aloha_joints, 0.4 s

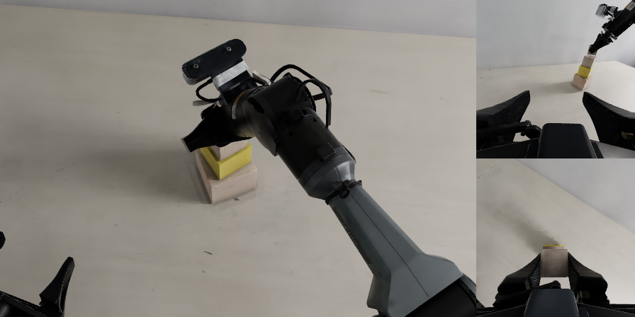R joints 41 114 -109 -1 58 1, 401 22 226, 41 32 -86, 62 -78 1, 40. L joints -17 8 -3 1 18 -1, 179 255 195, 94 -22 -27, -23 -97 2, 99. Camera 6 -38 944, 42 5 -91, 11 -99 0
[-0.300, 0.131, -0.057, 0.012, 0.311, -0.009, 0.99, 0.711, 1.994, -1.898, -0.011, 1.019, 0.010, 0.40]

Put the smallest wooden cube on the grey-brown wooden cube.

[-0.300, 0.131, -0.057, 0.012, 0.311, -0.009, 1.00, 0.713, 1.991, -1.902, -0.005, 1.001, 0.002, 0.24]
